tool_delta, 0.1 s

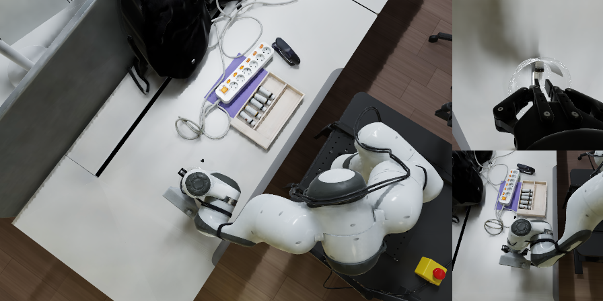R -132 1174 73, -15 99 8, -76 -17 62, 19. Camera 1231, 0 99 16, 100 0 0

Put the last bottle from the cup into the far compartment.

R502500517500499500500
